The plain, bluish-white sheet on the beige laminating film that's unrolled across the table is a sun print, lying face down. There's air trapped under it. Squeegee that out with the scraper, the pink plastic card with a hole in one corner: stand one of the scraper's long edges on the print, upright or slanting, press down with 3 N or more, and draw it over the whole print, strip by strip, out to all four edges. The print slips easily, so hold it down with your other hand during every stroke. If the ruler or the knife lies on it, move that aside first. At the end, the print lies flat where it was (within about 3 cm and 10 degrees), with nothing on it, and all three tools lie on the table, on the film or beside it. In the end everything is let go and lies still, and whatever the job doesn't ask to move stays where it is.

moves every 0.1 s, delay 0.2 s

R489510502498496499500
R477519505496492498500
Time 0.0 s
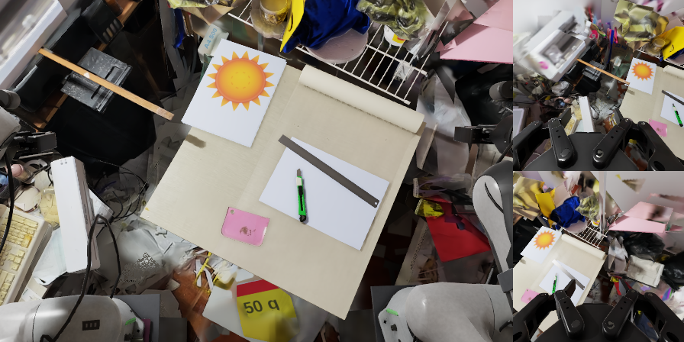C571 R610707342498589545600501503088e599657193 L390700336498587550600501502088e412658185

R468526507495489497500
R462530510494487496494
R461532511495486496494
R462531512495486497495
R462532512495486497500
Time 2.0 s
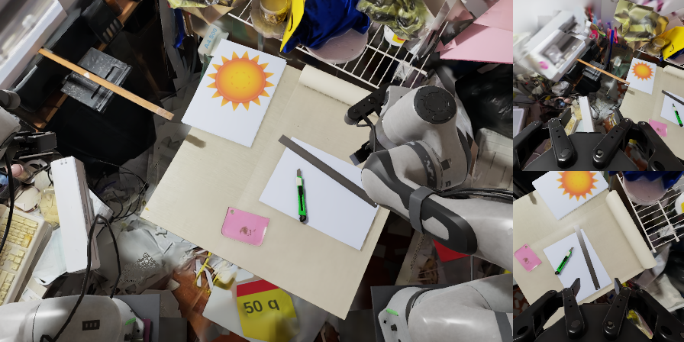C571 R564754348496599514580495559066e602631242 L390700336498587550600501502088e412658185

R470542514494486498500
R473541513494487498500
R478530512496490498500
R483526511496491499493
R487522510497492499493
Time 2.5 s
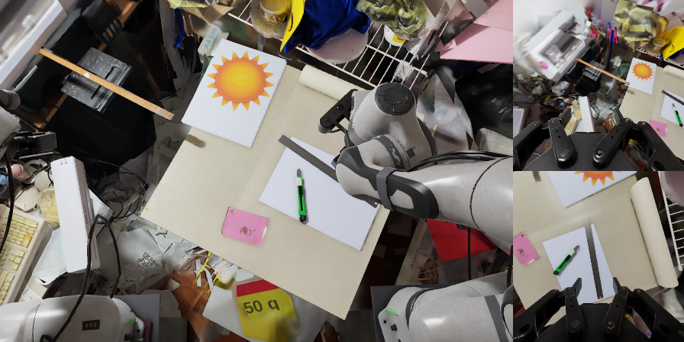C571 R556767350497600506571498570067e596630260 L390700336498587550600501502088e412658185

R490520509498492499495
R491518509499493499500
R492515508499494499500
R493512508500495499500
R493510508500495499500
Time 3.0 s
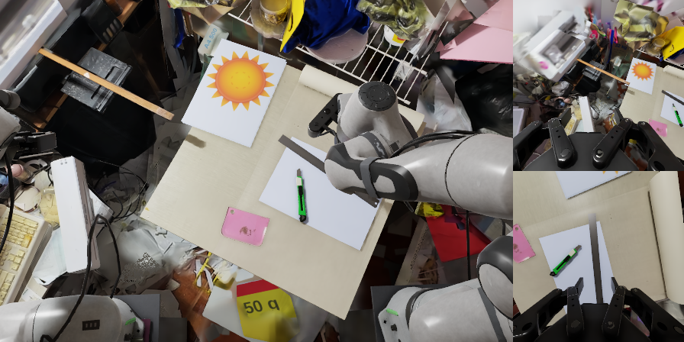C571 R553776351499600501565500576060e591631270 L390700336498587550600501502088e412658185

R493509507500495500500
R493509507500495500500
R494508507500495500500
R494505506501496500500
R495502506501497500500
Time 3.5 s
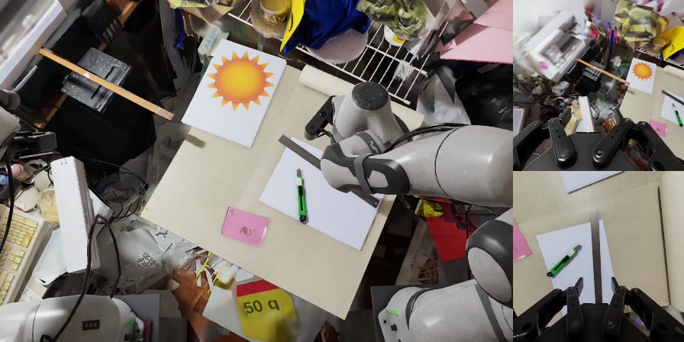C571 R552780351500600499562501578061e589633275 L390700336498587550600501502088e412658185

R495500506
R496499506
R496498506
R497499505
R498500503
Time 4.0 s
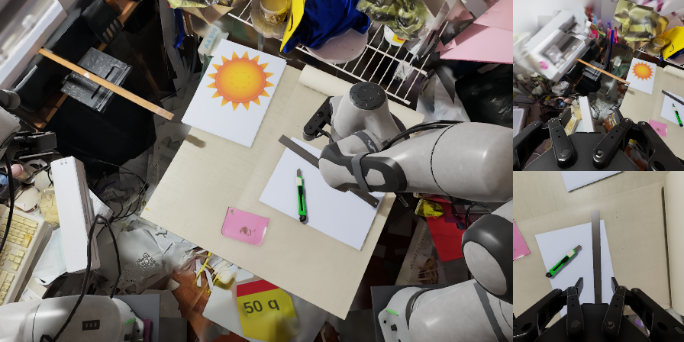C571 R552781352500600499561501579061e589633277 L390700336498587550600501502088e412658185

hold
hold
hold
hold
hold
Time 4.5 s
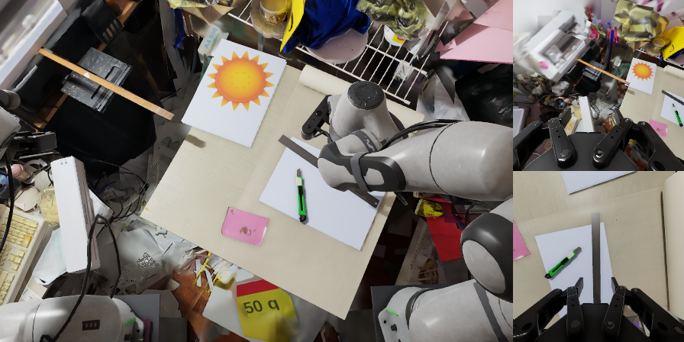C571 R551781353500600500560501580061e588634277 L390700336498587550600501502088e412658185

hold
R500501500500509500500
R500502500500517500500
R500504500500524500500
R500505500500527500500
R500506500500529500495
R500506499500530500495
R500506499500530500494
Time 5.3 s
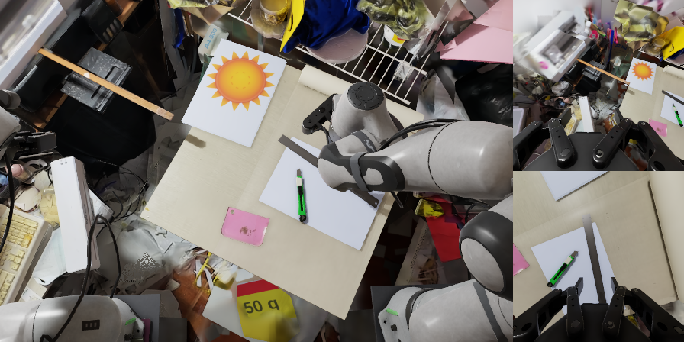C571 R551782353500600500577500564060e588634278 L390700336498587550600501502088e412658185

R500505499500530500500
R501505499500531500500
R501505499500531500500
R502506499500531500500
R502506499500531500500
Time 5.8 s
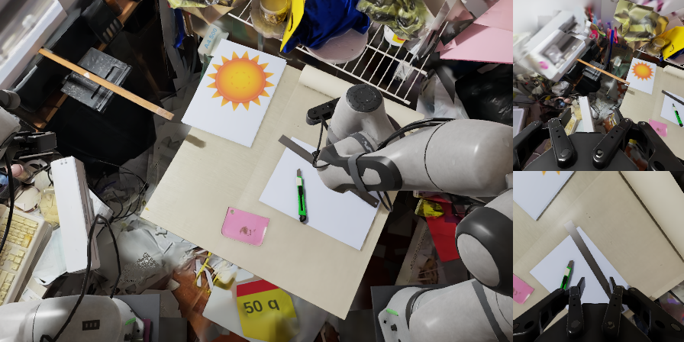C571 R550784353500600500594500533054e587634280 L390700336498587550600501502088e412658185

R502506498499531500495
R501506498499531500495
R501506498499531500494
R500506499500531500500
R500506499500531500500
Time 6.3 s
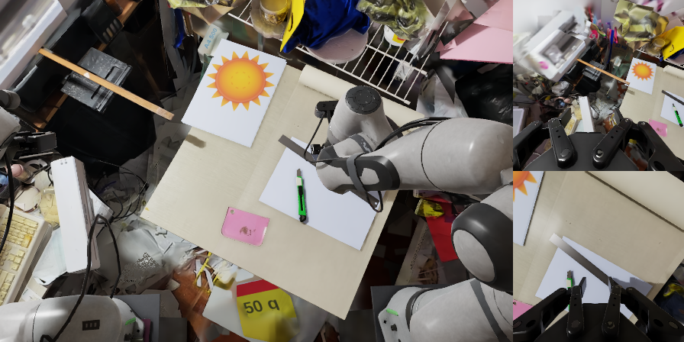C571 R551786353500600500600500499049e586635281 L390700336498587550600501502088e412658185

R501506499500531500500
R501506498499531500500
R501506498499531500500
R501505498499531500495
R501505499500531500495
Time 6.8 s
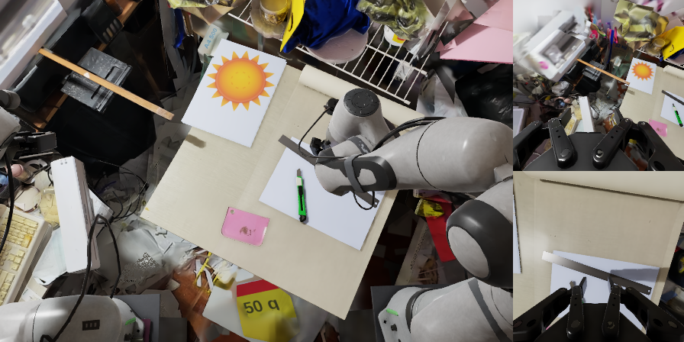C571 R550788353500600500593500464047e585636282 L390700336498587550600501502088e412658185

R500505499500531501500
R500506499499531501500
R501506498499531501500
R501506498499531500500
R501505498499523500500
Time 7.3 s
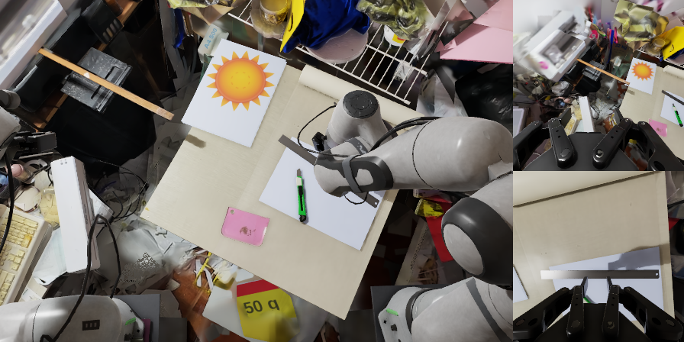C571 R550789353500600501575500434042e584636283 L390700336498587550600501502088e412658185

R500503498499515500500
R500502499499509500500
R501501500500507501500
R501502499500514501500
R501504499499521501500
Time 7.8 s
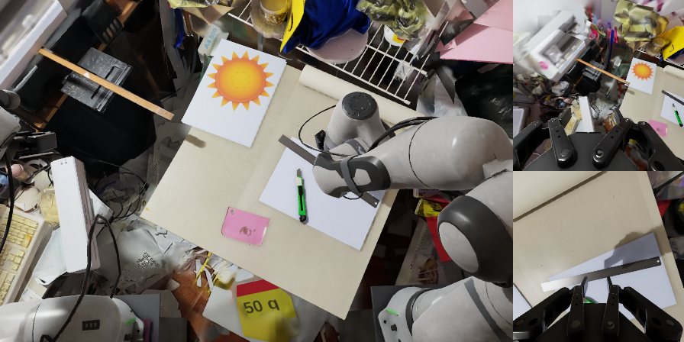C571 R550790353501600501564500423042e583637284 L390700336498587550600501502088e412658185

R501505498499526500500
R500506498499528500500
R500506498500529500500
R499506499500529500500
R500506499500529500500
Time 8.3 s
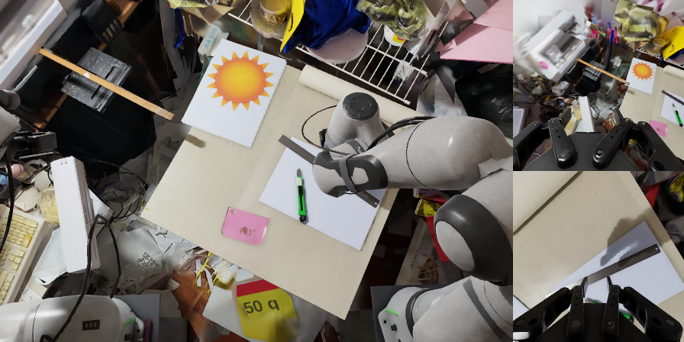C571 R551791353500600500543500410042e582637284 L390700336498587550600501502088e412658185

R500505499499529500500
R500505499499530500500
R500505500499530500500
R500505500500530500500
R500506500500530500500
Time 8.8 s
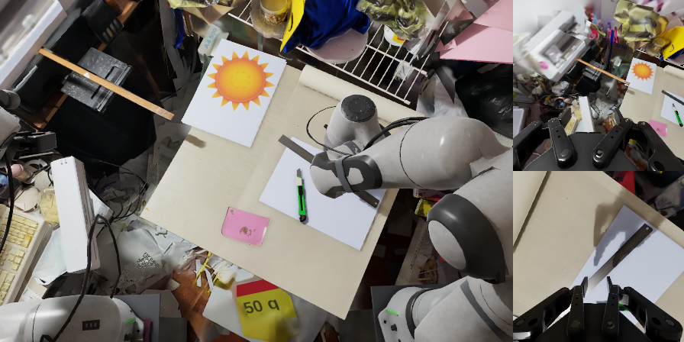C571 R550793353500600500509500400042e580638285 L390700336498587550600501502088e412658185

R500506499500530500500
R500506499500530500500
R500506499500529500500
R500505500500529501500
R500505500500530501500
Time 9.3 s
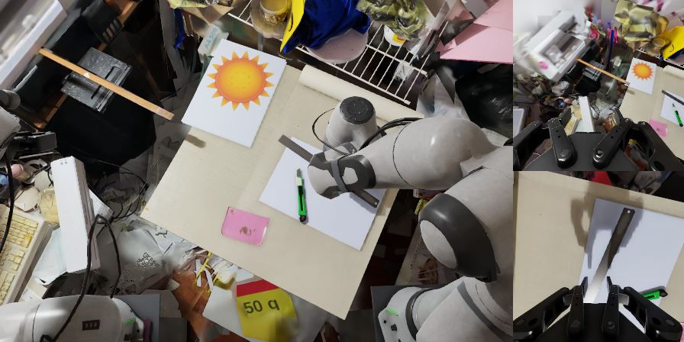C571 R550795353501600500470501404042e578639286 L390700336498587550600501502088e412658185

R501505500499530500500
R501507500499522500500
R500509500500513500500
R500510500500507500500
R500511500500504500500
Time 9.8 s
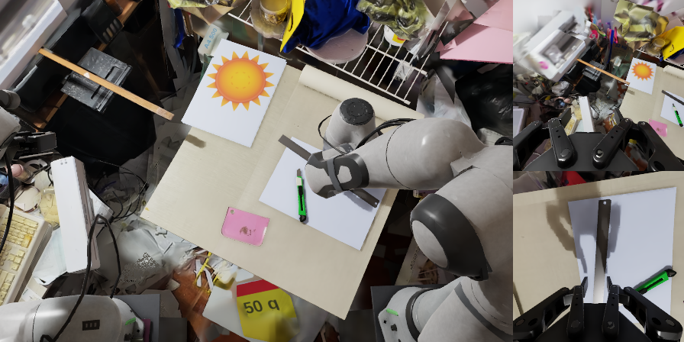C571 R550797353500600500444500417042e575640287 L390700336498587550600501502088e412658185

R499510500499503500500
R498508499
R497507499
R497506499
R497504499
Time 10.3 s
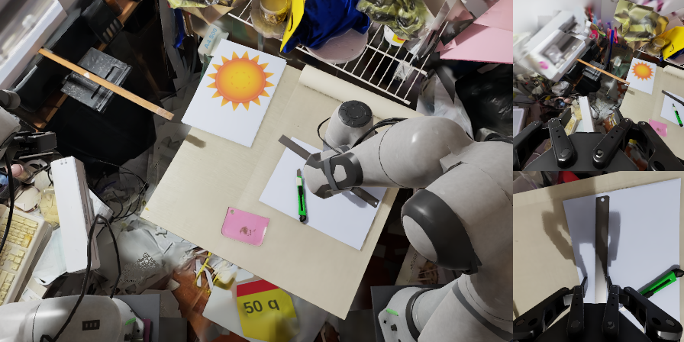C571 R551801353501600500442501418042e573642289 L390700336498587550600501502088e412658185

R497503499
R497502499
R497502499
R498502499
R498502499
R498502499
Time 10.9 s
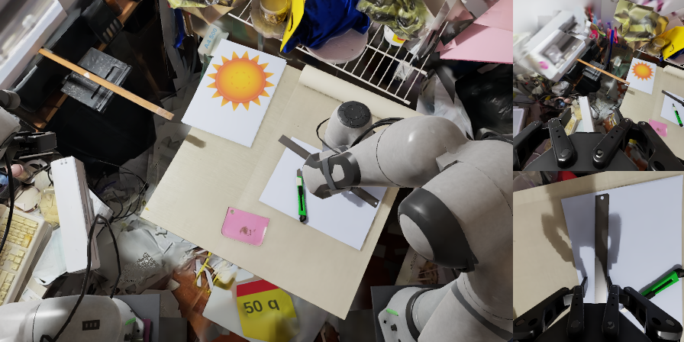C571 R551801353501600500442501419042e573642289 L390700336498587550600501502088e412658185

R499502499
R500502499
R501502499
R501502499
R501501499
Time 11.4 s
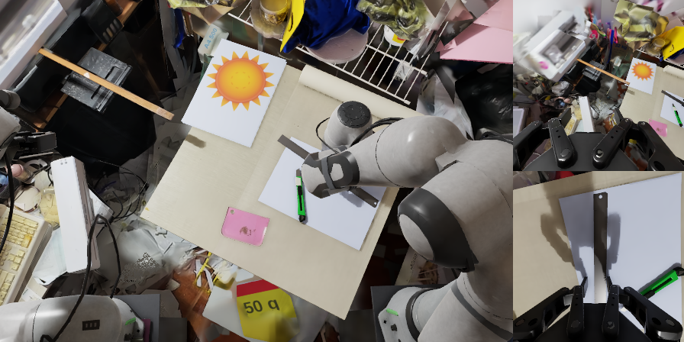C571 R550801353500600500441500419042e573643290 L390700336498587550600501502088e412658185

R501501499
R501501499
R501501499
R501501499
R501501499500500500492
R501501499500500500492
R501501499500500500460
R503502498500500500466
R503502498500500499468
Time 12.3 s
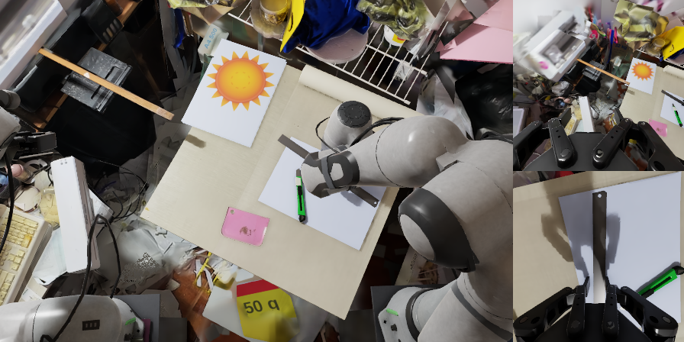C571 R550801353500600500441500419032e573642290 L390700336498587550600501502088e412658185

R504503497500500499475
R504503497500500499475
R504503497500500499475
R504503497
R504503497
R504503497
R504503497
R504495497
R504488497
R504480497
R504473497
R504473497
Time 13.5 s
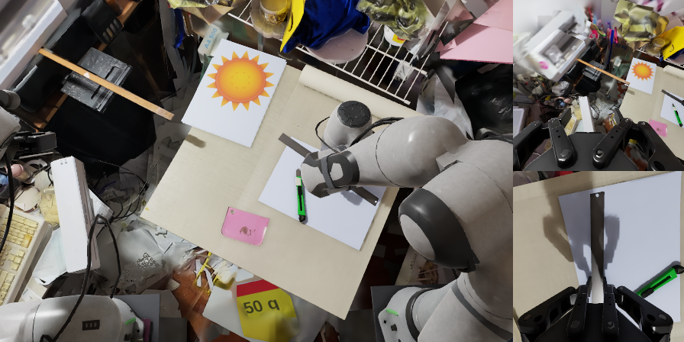C571 R549801354500600500441500419025e573642289 L390700336498587550600501502088e412658185

R502475494
R502479492
R502483491
R503485491
R503485492
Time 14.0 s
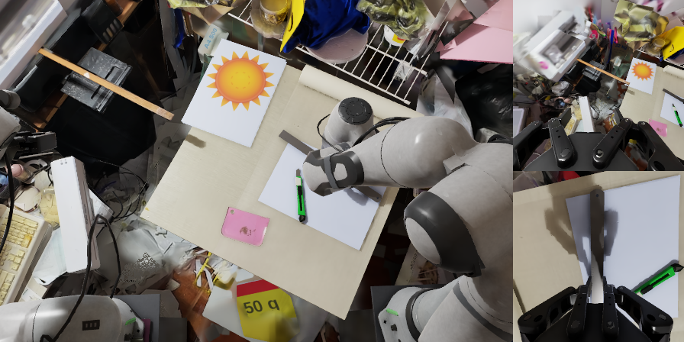C571 R550798355500600502442501419025e575641287 L390700336498587550600501502088e412658185

R501485494
R500488496
R499492498
R500497499
hold
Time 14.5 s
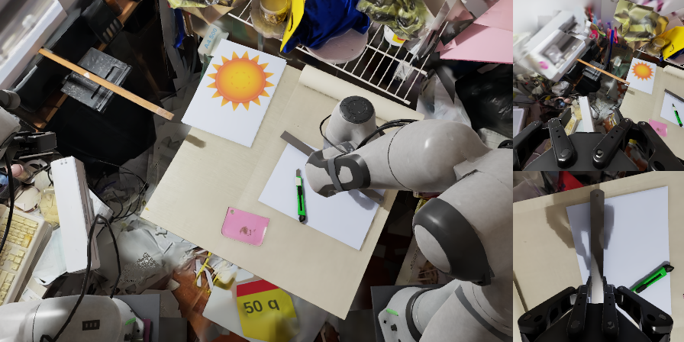C571 R550794353500600500441500419025e576639285 L390700336498587550600501502088e412658185

R500503501
R500503502
R499503503
R499503503
R499503503
R499503503
R499503503
R499502503
R499502503
R499501503
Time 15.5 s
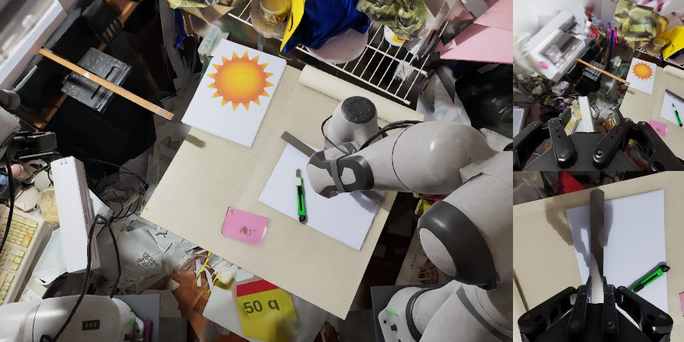C571 R551794352500600500441500419025e577638284 L390700336498587550600501502088e412658185

R499501502
hold
hold
hold
hold
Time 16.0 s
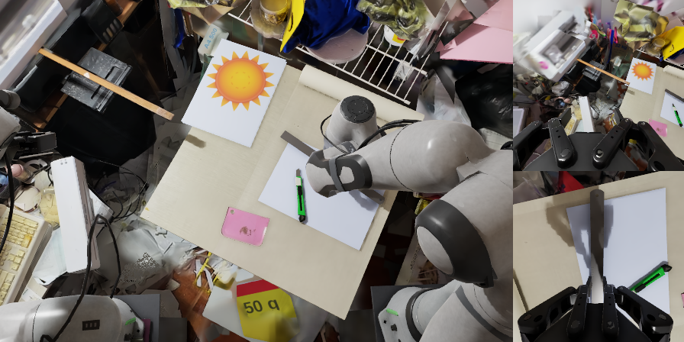C571 R550794353501600500441501419025e577639285 L390700335498587550600501502088e412658185

R505499510500499500490 L514506500499500500500
R510498520500497500490 L528512499497500500500
R515497529500496500490 L541517499496500500500
R517498526499496500490 L538514499497499499500
R520499526498496500490 L541515499496499498500
R520499526498495500490 L543516499496499498500
R520499529497494500490 L549519499495500498500
R516499523497495500490 L541515499496500498500
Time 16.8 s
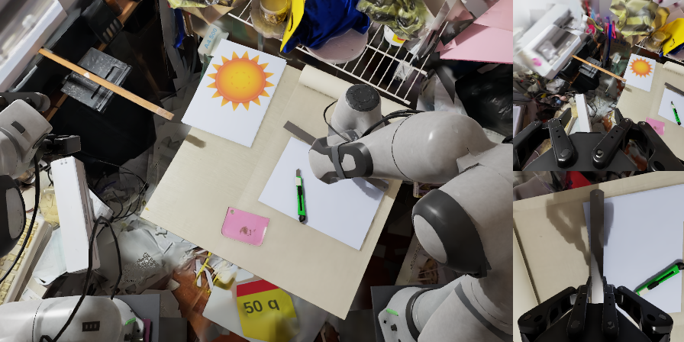C571 R555793363501600502444502417025e577640288 L402705335497588546600503502088e412658185

R516501524497495500490 L542516499496500498494
R516502525497495501490 L543517499496499498494
R518503528497495501490 L549519499496499498500
R515503522497496501490 L540516500496499498500
R513509521497496501490 L541516500497499498500
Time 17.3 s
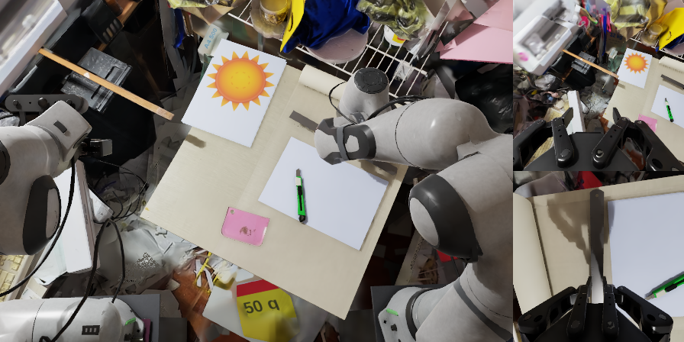C571 R560793373501600502449503414025e577643293 L416711335497591542600502502082e411656187

R510515519497496501490 L543516502497499498500
R510519521497495502490 L549518502497499498500
R507517516497496502490 L542514503497500498500
R505515511497497502490 L543514503497500498500
R501511505497498502490 L545514504496499497500
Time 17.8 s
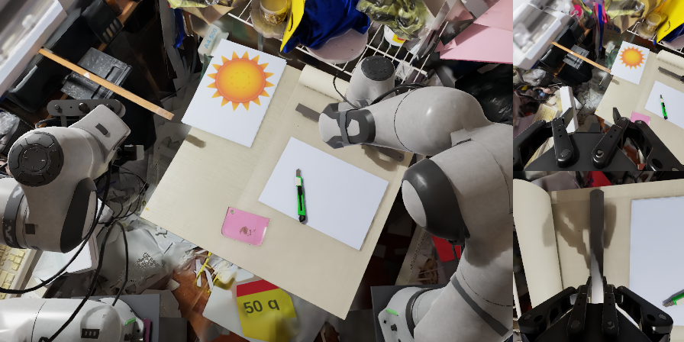C571 R565797381502600502453503412025e576646298 L429718334496593537600503503082e411652191

R498509501498499502490 L551516504496499497500
R497506499498499503490 L543513504497499498500
R498506499498499503490 L545514503497500498494
R499506500499499503490 L547515503496499497494
R500507500 L552517502496499497500
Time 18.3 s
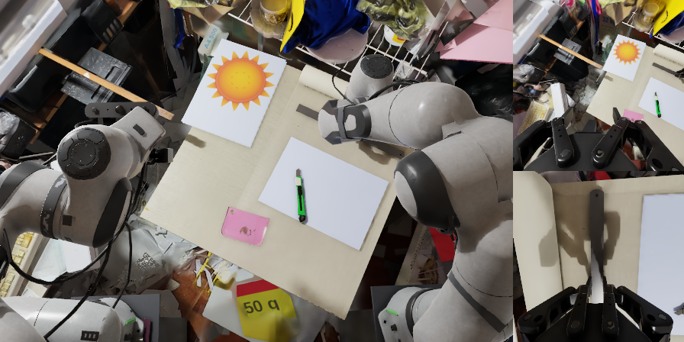C571 R566800382502600501454502411025e576649302 L442724334496594533600503503080e411646198

R500506500 L544514502496499497500
R500505501 L546515502496500498500
R500504501 L548516503496499497500
R500504501 L553519502496499497500
R500504501 L544515502496499497500
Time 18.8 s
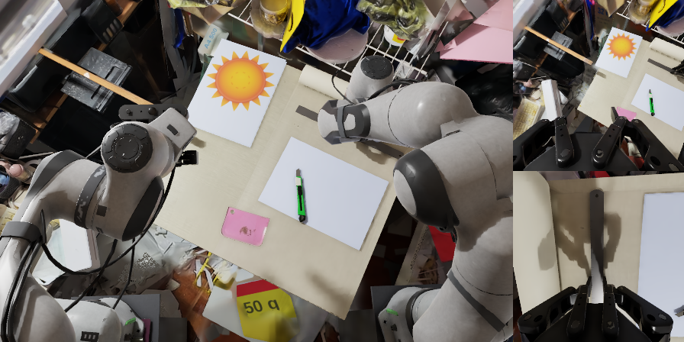C571 R566801382502600501454501411025e576650302 L455730334497596529600503503076e414641206

R500503501499500502517 L545516502496499497500
R500503501499500502517 L546517503496499497500
R500502501499500501517 L550519503496499497500
R500501500500500501511 L541516504496499498500
L541517505496499498494
